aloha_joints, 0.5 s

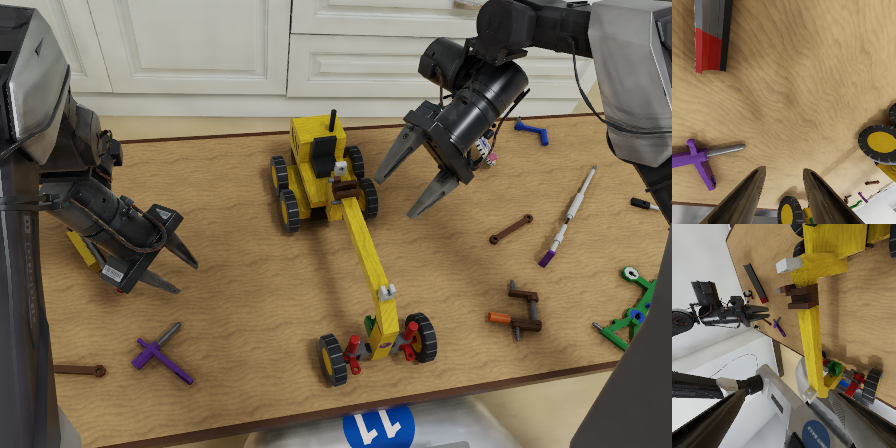R joints 26 139 -133 77 49 14, 331 -31 495, -48 72 -50, -14 -63 -77, 76. L joints 1 124 -71 24 -32 -43, 329 240 360, -13 -53 -84, 73 -63 28, 36. Camera -39 181 992, 54 -20 -81, -19 -97 12
[0.012, 2.168, -1.239, 0.425, -0.565, -0.751, 0.38, 0.453, 2.434, -2.323, 1.348, 0.864, 0.237, 0.81]

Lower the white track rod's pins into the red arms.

[0.135, 2.130, -1.185, 0.331, -0.480, -0.644, 0.39, 0.453, 2.434, -2.323, 1.348, 0.864, 0.237, 0.82]
